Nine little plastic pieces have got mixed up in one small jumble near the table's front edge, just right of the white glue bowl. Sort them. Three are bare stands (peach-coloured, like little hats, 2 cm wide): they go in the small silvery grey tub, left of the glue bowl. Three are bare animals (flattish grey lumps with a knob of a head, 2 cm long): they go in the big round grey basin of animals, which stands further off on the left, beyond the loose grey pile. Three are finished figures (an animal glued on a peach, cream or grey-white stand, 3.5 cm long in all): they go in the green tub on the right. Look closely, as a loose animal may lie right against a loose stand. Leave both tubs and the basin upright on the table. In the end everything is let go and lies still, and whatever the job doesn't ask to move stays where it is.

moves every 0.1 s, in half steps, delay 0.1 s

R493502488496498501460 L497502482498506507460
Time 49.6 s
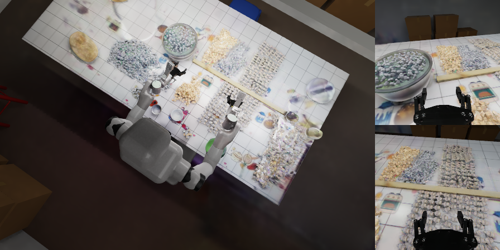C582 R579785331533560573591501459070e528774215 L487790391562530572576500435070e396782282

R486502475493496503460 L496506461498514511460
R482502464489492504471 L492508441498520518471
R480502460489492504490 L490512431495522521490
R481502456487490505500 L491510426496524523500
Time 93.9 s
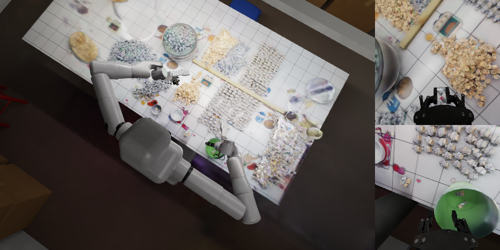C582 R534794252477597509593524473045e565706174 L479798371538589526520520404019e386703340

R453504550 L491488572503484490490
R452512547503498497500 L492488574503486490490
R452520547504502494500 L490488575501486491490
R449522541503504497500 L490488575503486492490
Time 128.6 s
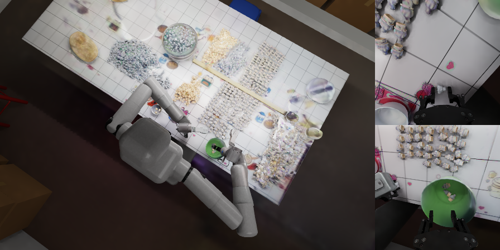C582 R544791244481597513586523455041e558696163 L494823273503600499500499400030e443731330

L500514500
L497512499
L497506499
hold
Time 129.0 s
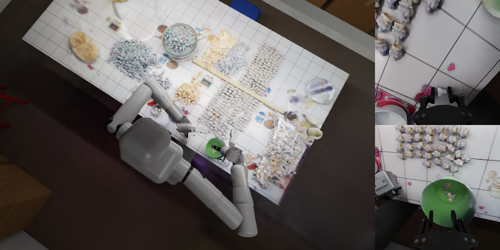C582 R544791244481597513586523455041e558696163 L494825273503600499500499400030e443732330

hold
hold
L497502499501500502470
L497500499501500502470
L500500500500500500481
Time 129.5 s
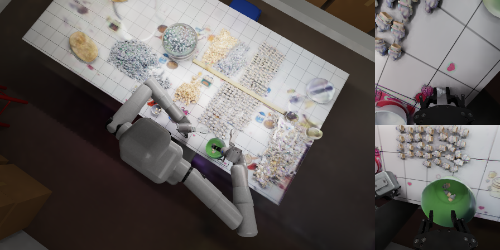C582 R544791244481597513586523455041e558696163 L494825273502600499500499400021e444732329

L500500500500500500480
L500500500500500500480
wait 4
L500472504
L497446510499498498490
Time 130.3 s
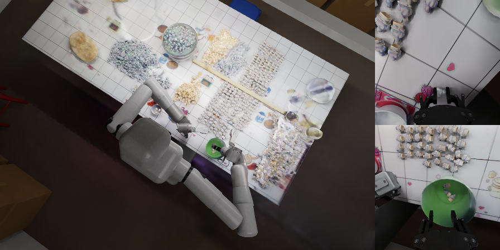C582 R544791244481597513586523455041e558696163 L493825273502600499500499400021e443731330

L501430540501492491490
L499430569504486488490
L495452581505484490490
L494472578503486492490
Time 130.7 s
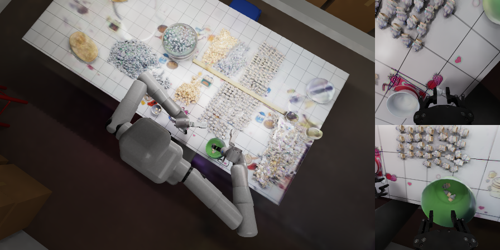C582 R544791244481597513586523455041e558696163 L493813281507600500506499400021e436724336

L491484570504486494490
L491484570504486494490e452468519
L491486572504486494490e451468517
L490486575506486493490
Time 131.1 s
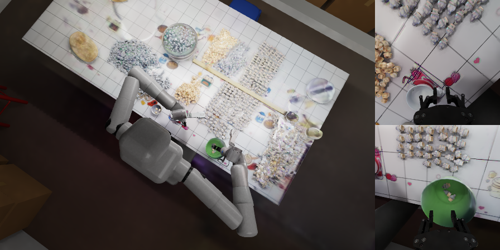C582 R544791244481597513586523455041e558696163 L491810295510599503516501401021e425719340

L489488571504486494490
L487488572502486495490
L489488571504488494490
L490486573504486494490
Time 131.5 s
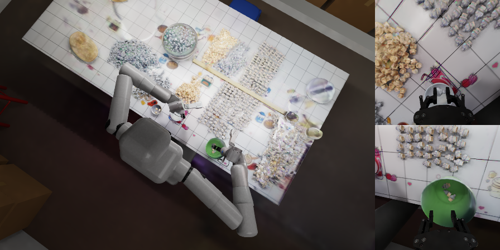C582 R544791244481597513586523455041e558696163 L488808309514599507525503403021e415716342

L490486575504486494490
L492486574504486494490
L490486573504486494490
L491484576504486494490e452506497
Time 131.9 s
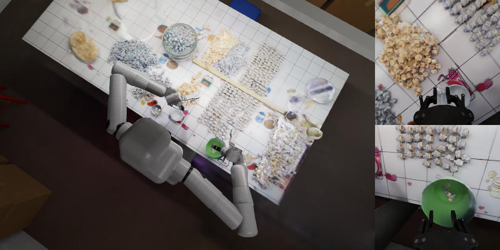C582 R544791244481597513586523455041e558696163 L486806323517598510533504406021e406714343

L490486575504486494490e455508496
L489490571503484492490
L487490572504486494490
L488488569504486494490
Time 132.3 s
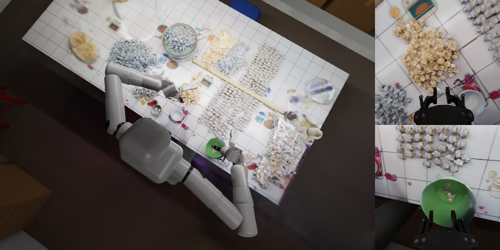C582 R544791244481597513586523455041e558696163 L484803337520597515542505409021e398715342

L491486570504486494490
L490484575504486494490
L490484575504486494490
L490484575504486494490e476506494
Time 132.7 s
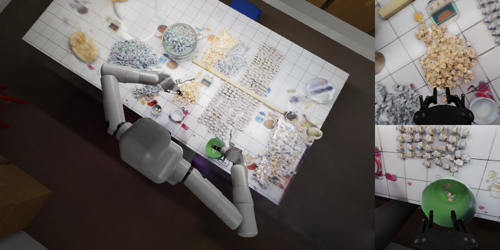C582 R544791244481597513586523455041e558696163 L482801351521596519550506414021e393714342

L488484575504486494490e479508495
L488490569502486493490
L489490571503486492490
L488488573504486494490
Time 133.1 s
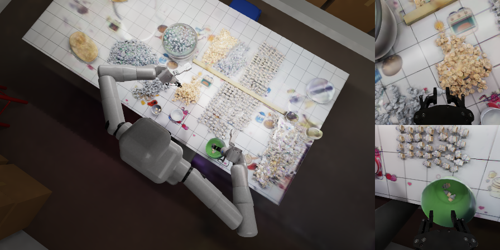C582 R544791244481597513586523455041e558696163 L480799365524594523558505419021e389715341

L487488572502486495490
L487486572504488494490
L488484575504486494490
L490486573504486494490
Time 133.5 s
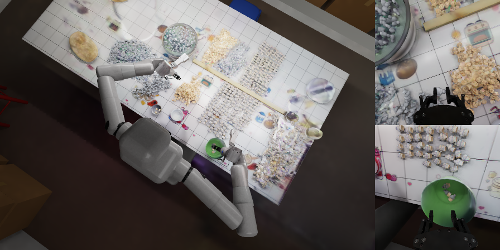C582 R544791244481597513586523455041e558696163 L477797379525593527565505424021e388715341

L492486574504488494490
L492486574504488494490
L491486572504486494490
L493486571504486494490
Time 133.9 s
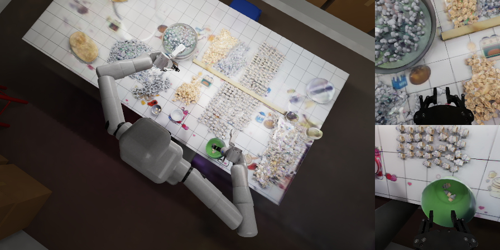C582 R544791244481597513586523455041e558696163 L475795393525591532572504431021e389715341

L495486575504488494490
L494488573505488496490
L494490573505488496490
L497490574506488493490
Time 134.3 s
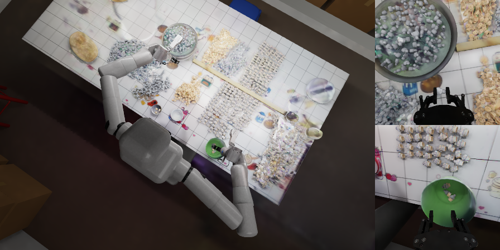C582 R544791244481597513586523455041e558696163 L473794407525590536578503437021e393715342

L495492571506486493490
L494496569505486496490
L497498570505488496490
L496496566505488496490
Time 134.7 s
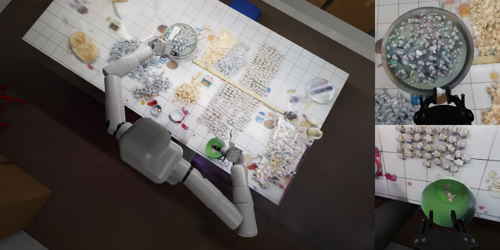C582 R544791244481597513586523455041e558696163 L472792421525587542583503444021e399716343

L495500543503492497490
L498508533504494499490
L497514531504492499490
L498514529504492499490
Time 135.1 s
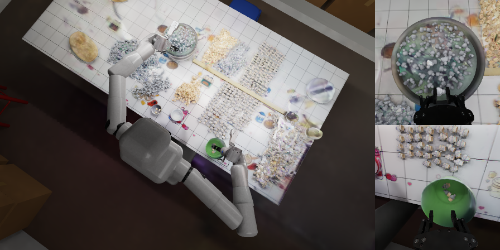C582 R544791244481597513586523455041e558696163 L472793430524586545586502449021e405717343

L498512522504494499490
L500510517
L499508515
L499506515502496499490
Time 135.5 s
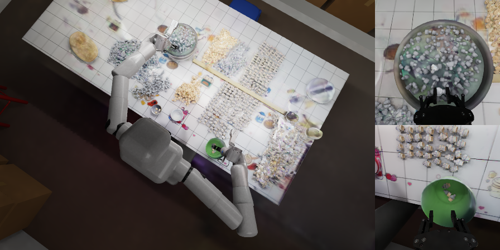C582 R544791244481597513586523455041e558696163 L471795435524585548588502452021e409719343

L499506515
L501508513502496499490
L500506511
L500504506
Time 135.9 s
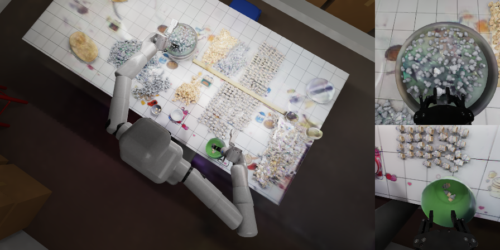C582 R544791244481597513586523455041e558696163 L471796437523584549589503455021e413720342

hold
hold
hold
hold
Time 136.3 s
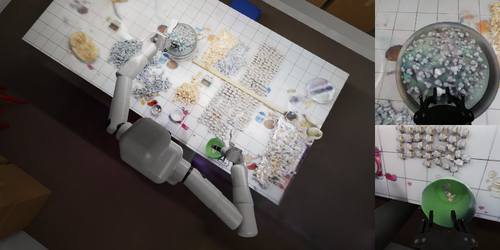C582 R544791244481597513586523455041e558696163 L471797438522584549589503455021e414721342

L500498500500500500516
L500498500500500500516
L500500500500500500514
L500500500500500500505
hold
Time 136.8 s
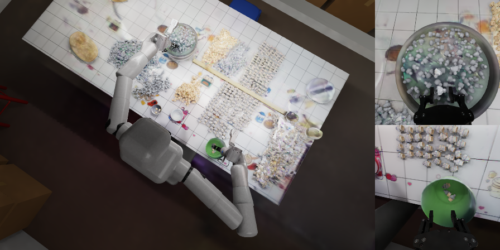C582 R544791244481597513586523455041e558696163 L471797438522584549589503455035e414720342

hold
hold
L498472494
L493444488
L495422487
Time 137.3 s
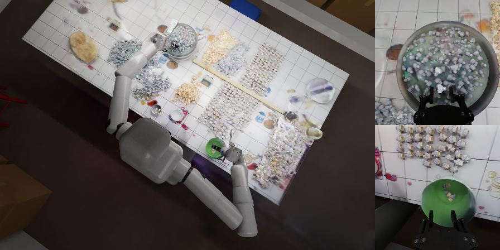C582 R544791244481597513586523455041e558696163 L470792436521584549589504455036e411718343

L497422486
L502450493
L502478499
hold
